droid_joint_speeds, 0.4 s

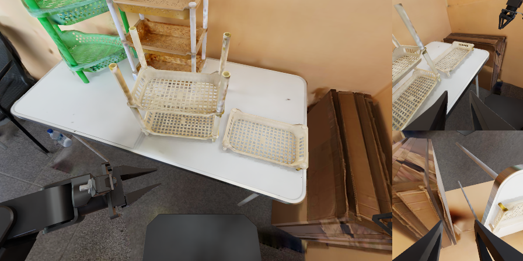R joints 0 96 76 -115 65 9 13, 237 -444 94, 37 11 -92, 35 91 24, 41. L joints -24 -33 3 125 22 -55 -14, 317 119 212, 37 -89 -28, -93 -32 -19, 29. Torso joints 40. Base. Camera 219 26 586, 50 0 -87, 0 -100 0

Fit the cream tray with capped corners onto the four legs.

[-0.18, -0.13, -0.23, -0.11, -0.06, 0.39, -0.27, 0.58, 0.34, 0.18, -0.36, -0.03, -0.30, -0.03, -0.30, 0.71, 0.000, -0.001, 0.000, 0.000]
